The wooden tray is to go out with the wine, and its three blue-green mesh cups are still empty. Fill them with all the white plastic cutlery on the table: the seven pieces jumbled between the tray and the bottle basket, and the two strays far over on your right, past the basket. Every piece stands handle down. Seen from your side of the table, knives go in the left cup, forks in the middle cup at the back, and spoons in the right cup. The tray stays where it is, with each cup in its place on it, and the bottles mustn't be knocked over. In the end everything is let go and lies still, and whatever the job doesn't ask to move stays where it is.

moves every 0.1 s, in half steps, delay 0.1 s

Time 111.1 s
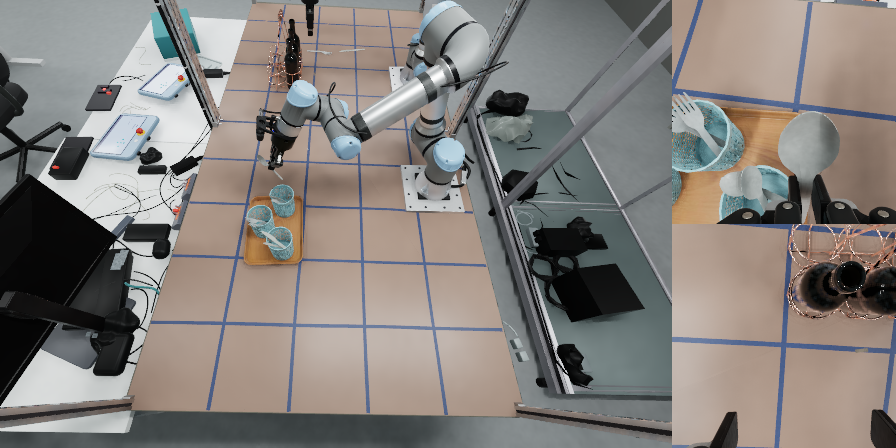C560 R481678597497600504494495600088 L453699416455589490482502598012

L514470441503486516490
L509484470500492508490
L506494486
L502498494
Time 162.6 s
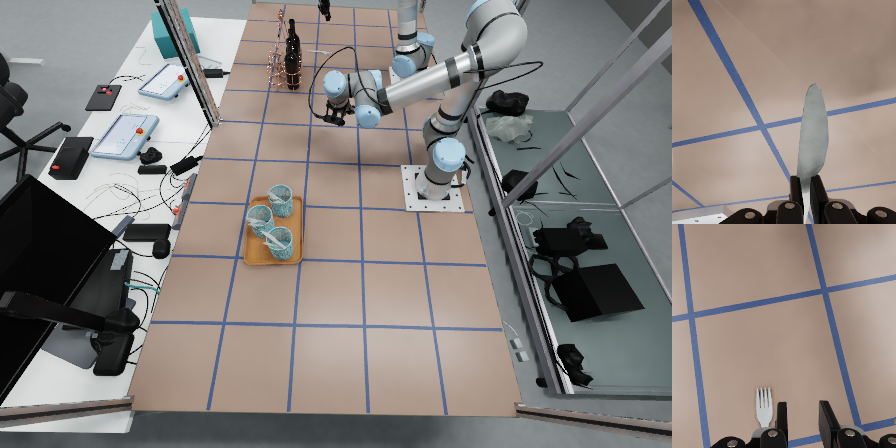C560 R502703682534594494480501402025 L520715511517582555404500529010

R496500506
R496502508
R496502506
R496502506500498500500
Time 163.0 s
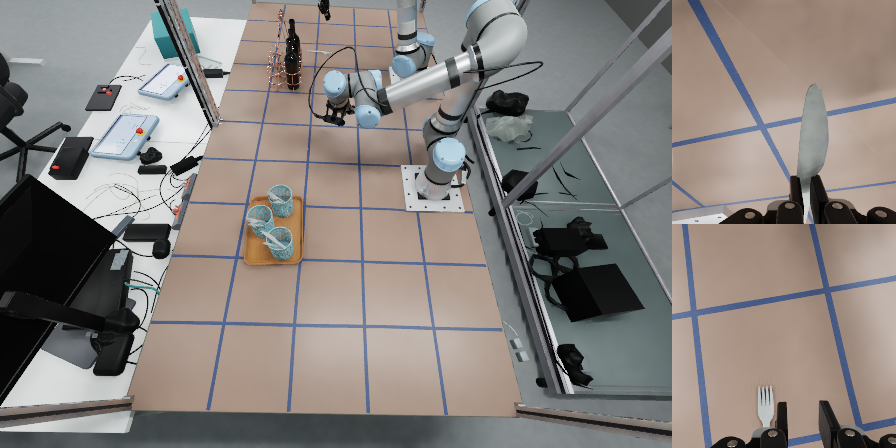C560 R501703683533594494481500402025 L520715511517582555404500529010

R496500506
R496500506
R498500506
R498502504
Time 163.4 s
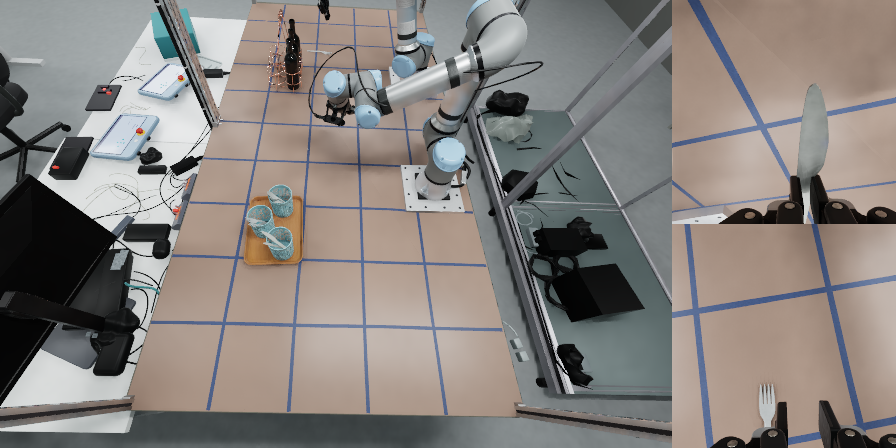C560 R501703684533594494482500402025 L520715511517582555404500529010

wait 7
L496500498
L488500490500504504490
L471498479500506510490
L451496464501510518490
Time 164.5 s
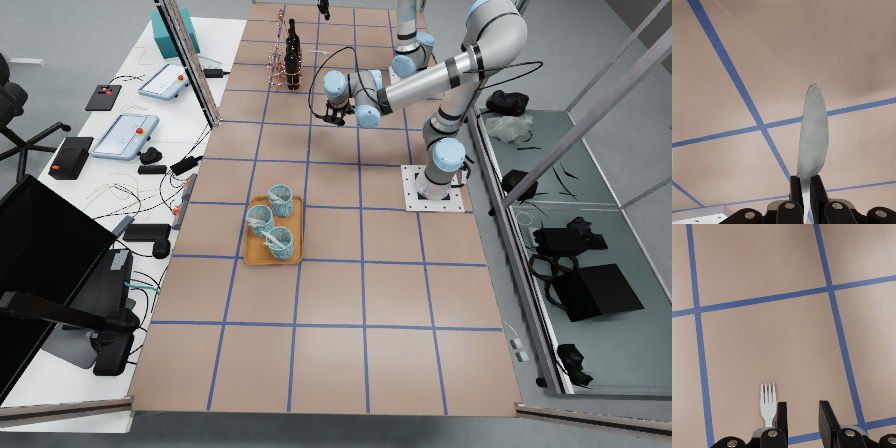C560 R501703684534594494482500402025 L520715511517582555405499530010

L430494448501514526490
L412492431499518534490
L393490412497520540490
L378488392496524546490
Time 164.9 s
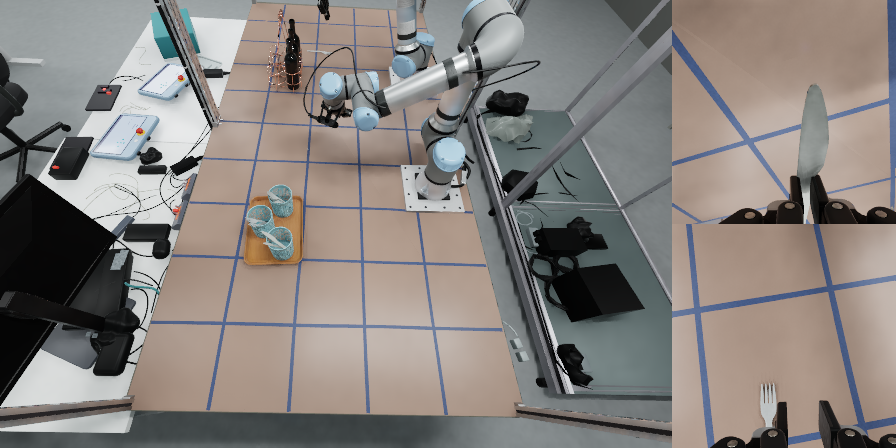C560 R501703684534594494482500402025 L511714504510583555407488536010

L368486374494528552490
L359484355490532556490
L354482335486534561490
L352480317482536563490
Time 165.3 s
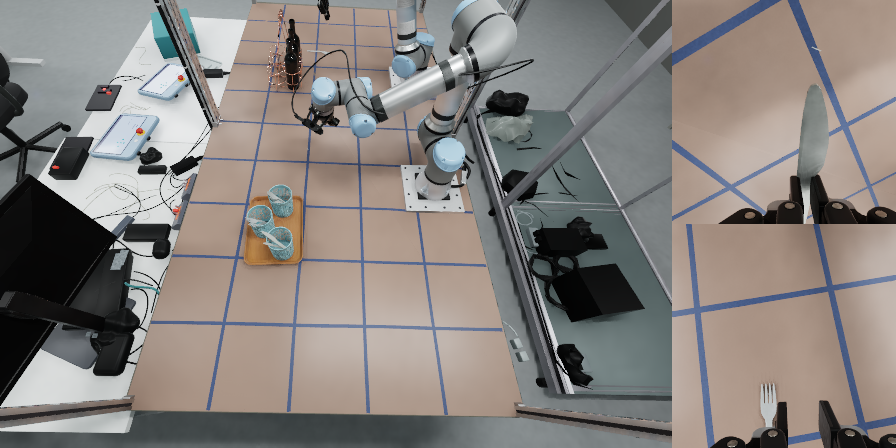C560 R501703684534594494482500402025 L495712489498585552417470547010

L353478299478538563490
L356476281472540563490
L392482328478532549490
L398480317474532547490
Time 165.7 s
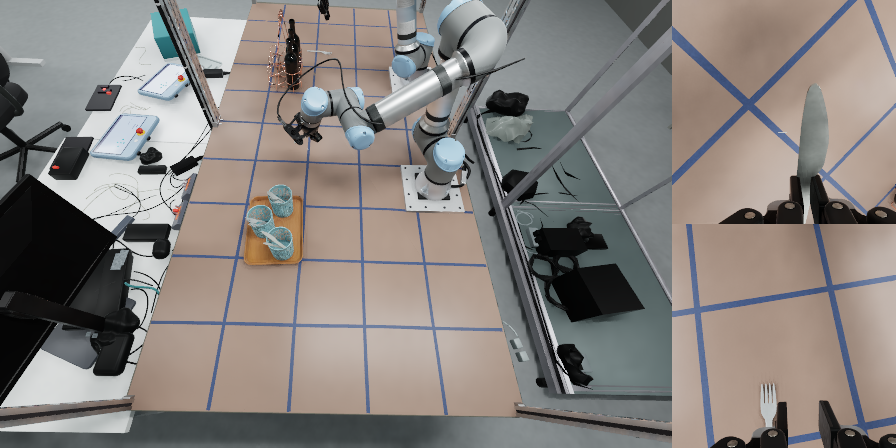C560 R501703684534594494482500402025 L477709466483587546436455562010

L405478303468532547490
L404474277462536549490
L408470255456538552490
L431476306463530539490
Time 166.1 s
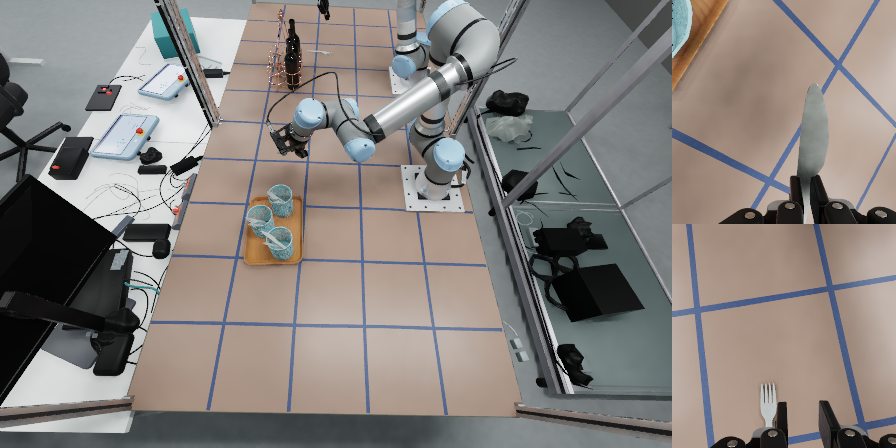C560 R501703684534594494482500402025 L466706442471588537455453576010

L441474298461530537490
L449474292459530535490
L454472273453532534490
L462470261449534534490
